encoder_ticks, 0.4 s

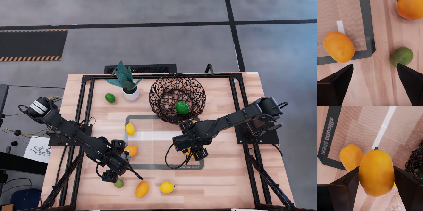R joints 17 106 84 -68 9 -6, -70 -128 123, 15 5 -99, 91 38 15, 46. L joints -34 90 62 -53 -1 -26, -168 212 107, -7 -14 -99, -99 15 5, 69. Camera -292 23 1014, 42 0 -91, -1 -100 -1
2241,3249,2998,1279,2150,1975,46,1663,3067,2758,1441,2040,1754,69

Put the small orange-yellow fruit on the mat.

2125,3443,3258,1284,2135,1586,2,1529,3029,2682,1559,2022,1930,70
